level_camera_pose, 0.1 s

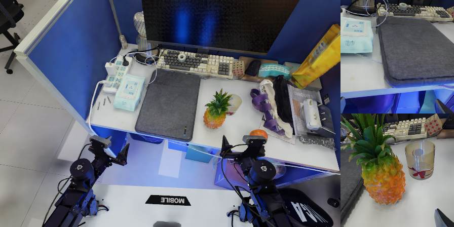R 263 665 262, -12 26 96, 98 20 7, 88. L -208 701 260, 43 24 87, 90 -15 -40, 88. Camera 814, 1 87 49, 100 -1 0
R566666316488526596598520507088 L448675315543524587590485460088

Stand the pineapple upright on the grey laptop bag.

R563661320484530594599509514088
